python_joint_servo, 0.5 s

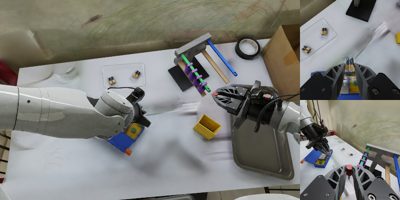R joints 95 -36 -142 -128 80 -36 22, 328 -248 224, 59 70 -41, 78 -63 5, 13. L joints -22 -64 41 -122 -133 15 39, 351 -9 102, 32 -28 -91, -68 -73 -1, 17. Camera 102 -4 864, 34 -6 -94, -12 -99 2
right.servo_j([1.661, -0.630, -2.477, -2.228, 1.402, -0.632, 0.380])
right.gripper.move(0.013)
left.servo_j([-0.385, -1.115, 0.710, -2.137, -2.320, 0.268, 0.679])
left.gripper.move(0.017)

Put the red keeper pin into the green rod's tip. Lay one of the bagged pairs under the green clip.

right.servo_j([1.701, -0.407, -2.494, -2.125, 1.381, -0.672, 0.345])
right.gripper.move(0.000)
left.servo_j([-0.249, -1.090, 0.830, -2.243, -2.074, -0.014, 0.757])
left.gripper.move(0.000)
